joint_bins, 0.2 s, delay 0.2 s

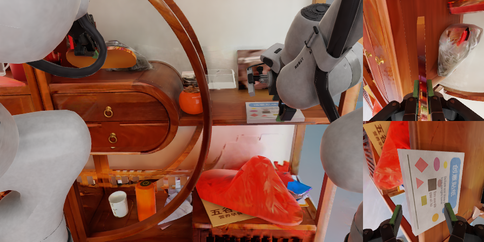R joints 2 -29 5 -171 -23 176 -59, 439 -233 43, 58 0 -82, 82 0 58, 66. L joints 27 -56 -25 -159 -45 145 -53, 443 305 230, 71 -2 -71, 71 -2 71, 10. Camera -325 -5 343, 91 8 -40, 7 -100 -5

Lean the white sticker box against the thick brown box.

128 128 128 128 128 128 128 195 128 128 128 128 128 128 128 1
